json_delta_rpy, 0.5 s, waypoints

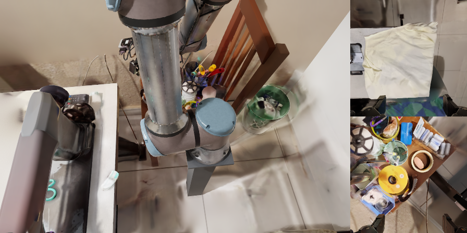R 215 -674 -2, 12 -15 -98, 73 69 -1, 87. L 376 337 413, 46 1 -89, 2 100 3, 87. Camera 142 14 765, -4 -49 -87, -99 10 -1

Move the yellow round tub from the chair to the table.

{"right": {"position": {"x": -155.2, "y": 81.4, "z": -138.7}, "rotation": {"roll": 5.0, "pitch": 8.7, "yaw": -23.8}}}
